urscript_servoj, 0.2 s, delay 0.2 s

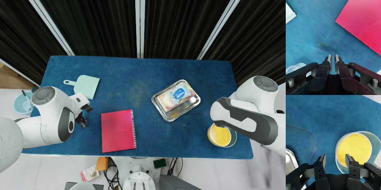R joints -2 3 -13 -149 -8 147 12, 401 -374 102, -9 -6 -99, -90 -41 11, 44. L joints 11 -3 -2 -165 -5 162 12, 342 303 72, -1 -3 -100, -69 -73 3, 8. Camera 192 13 832, 38 0 -92, 8 -100 3
servoj([-0.0332, 0.0439, -0.2333, -2.6045, -0.1379, 2.5702, 0.2034]) # right
rq_move(123) # right
servoj([0.1876, -0.0454, -0.0292, -2.8827, -0.0905, 2.8195, 0.2074]) # left
rq_move(232) # left

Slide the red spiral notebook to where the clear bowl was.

servoj([0.0876, -0.1325, -0.1575, -2.6307, -0.0884, 2.4714, 0.1488]) # right
rq_move(122) # right
servoj([0.0645, -0.0945, -0.0227, -2.9517, -0.2687, 2.8639, 0.6336]) # left
rq_move(254) # left
